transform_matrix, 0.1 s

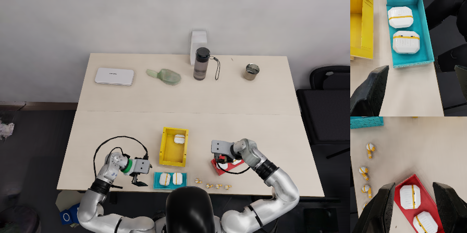R 265 -155 125, 7 45 -89, 98 -20 -3, 41. L 207 141 99, -25 -63 -73, -96 25 12, 73. Camera 49 33 998, 43 -2 -90, -6 -100 -1
right matrix: 0.186 0.980 0.066 0.265 0.869 -0.196 0.454 -0.155 0.458 -0.027 -0.889 0.125; gripper: 0.041
left matrix: -0.108 -0.962 -0.251 0.207 -0.733 0.248 -0.634 0.141 0.672 0.116 -0.731 0.099; gripper: 0.073

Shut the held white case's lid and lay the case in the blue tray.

done
